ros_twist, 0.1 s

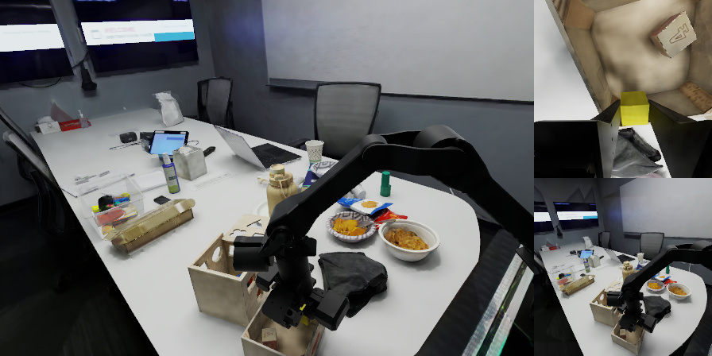R 343 229 61, 3 -16 -99, 99 16 1, 26. Camera 34 534 575, 71 -56 -42, -65 -75 -10

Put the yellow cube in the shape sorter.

twist: {linear: {x: 0.001, y: -0.003, z: 0.106}, angular: {x: 0.18, y: -0.18, z: -0.58}}
gripper: {position: 0.012}
